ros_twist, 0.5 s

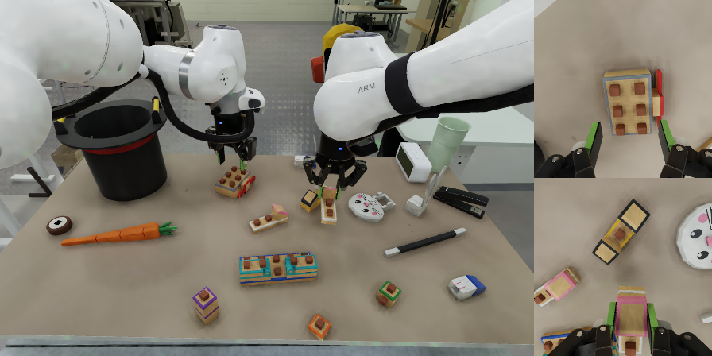R 458 -148 105, -1 0 -100, -12 -99 0, 32. L 605 93 80, -1 0 -100, -44 -90 0, 63. Camera -64 7 562, 78 -1 -62, -1 -100 1

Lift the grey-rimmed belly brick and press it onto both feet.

right_twist: {linear: {x: -0.050, y: 0.066, z: -0.015}, angular: {x: 0.00, y: 0.01, z: -0.70}}
right_gripper: {position: 0.000}
left_twist: {linear: {x: 0.000, y: 0.000, z: -0.001}, angular: {x: 0.00, y: 0.00, z: 0.00}}
left_gripper: {position: 0.063}
